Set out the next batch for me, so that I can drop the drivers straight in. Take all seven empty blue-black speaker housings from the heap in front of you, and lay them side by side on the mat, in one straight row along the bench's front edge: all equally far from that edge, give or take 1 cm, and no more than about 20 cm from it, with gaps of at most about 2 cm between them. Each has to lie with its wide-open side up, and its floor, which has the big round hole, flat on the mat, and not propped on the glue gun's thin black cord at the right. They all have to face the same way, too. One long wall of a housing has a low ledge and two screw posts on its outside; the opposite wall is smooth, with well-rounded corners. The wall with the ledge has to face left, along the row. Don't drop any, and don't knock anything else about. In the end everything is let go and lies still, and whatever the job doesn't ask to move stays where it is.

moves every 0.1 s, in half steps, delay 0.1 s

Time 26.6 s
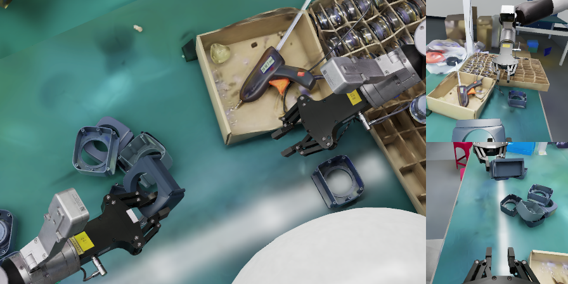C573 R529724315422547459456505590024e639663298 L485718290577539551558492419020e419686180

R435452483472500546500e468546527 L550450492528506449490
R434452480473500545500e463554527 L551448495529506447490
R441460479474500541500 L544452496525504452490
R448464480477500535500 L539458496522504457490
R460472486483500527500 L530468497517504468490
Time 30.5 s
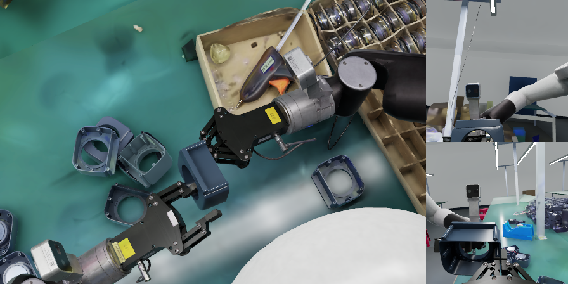C573 R495702305412482455453511588002e621681311 L502699289582468547546490412037e432706181

hold
L485504491
L470510484
L445530481495498506500
L427540477489496510500
R511512501507498490498 L426548503475486521500
R521526503513498477498 L436552528461480531500
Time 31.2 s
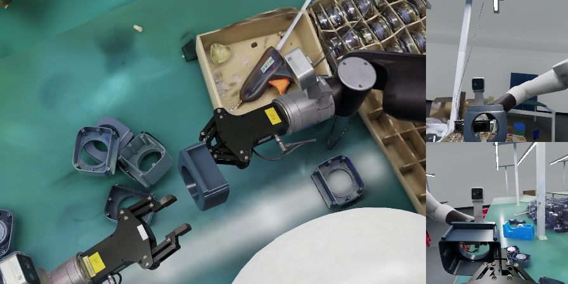C573 R496703305412484455453511587002e621680310 L490704285582474551549487414037e428699177

R537542511522500462498 L445548534458480533500
R550552512529498452498 L447544537458480533500
R553552514533498449498 L449542538458480533500
R550552515533498449498 L448538540460480534500
R551550513532498451498 L448536540460480534500
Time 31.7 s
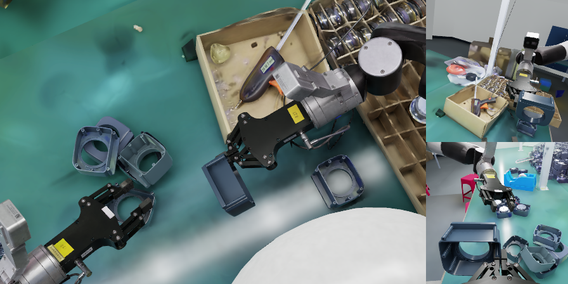C573 R506718306417530454455510589002e630670307 L476718295571522567570473434037e420685176

R551550513532498451498 L447534542461480532500
R551552513533496449498 L449534542461480532500
R550550512533496449498e496498505 L452532546462480533500
R549550508530496450498e486504511 L453528549463480531500
R546554501529496452498 L453528549461480531500
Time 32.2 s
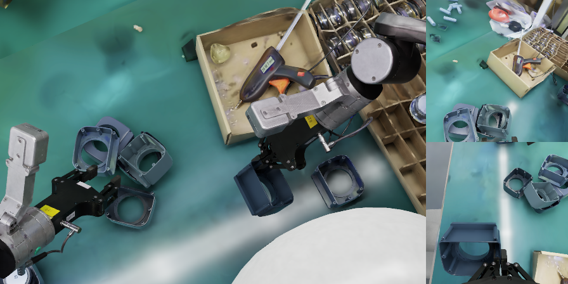C573 R521734310445577469457506590002e631665306 L461730304544567560589477461037e418688189

R547554504530494450498 L455530549461480531500
R547552502529494447498 L457530550464480530500e461410625
R540546503526494455498 L437534541462480535500e467392622
R533540500523494460498 L437528541463482536500e491408619
R526530501519496469498 L454514536477488527500
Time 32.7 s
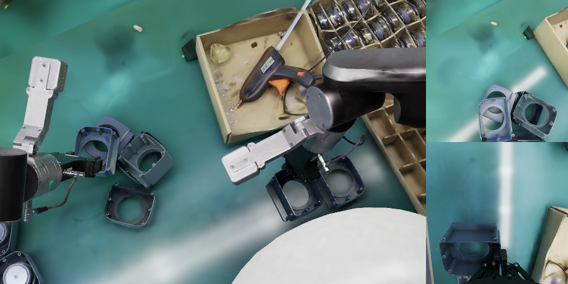C573 R534747311483598489457502590002e622665314 L452740313518591538598488483037e415682215

R516522499513494477498 L473510525483492517500
R508510502505498489498 L484508510491496509500
L493500506e499484511
L496500500e496488503
L496500500
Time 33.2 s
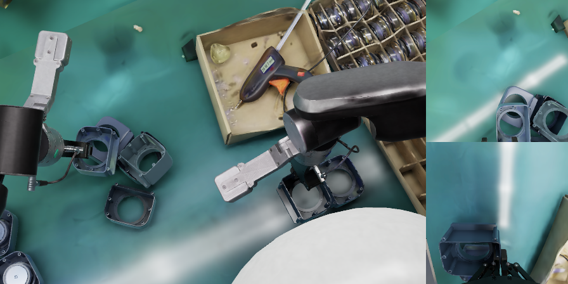C573 R538752312501600499455501589002e613665318 L446743318503597526599500490037e416674229

L496500500
L496500500
L496500498
hold
hold
hold
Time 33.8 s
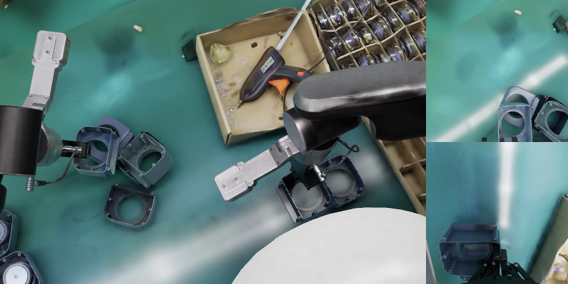C573 R538752312501600499455501589002e613665318 L445743318503597526600500490037e416673229

hold
R500512500 L500514504500500500486
R498522499 L500528509500500500486
R497532496 L507538510499500497491
R498534495 L506538511e505490518
R500532496 L505532509e501476516
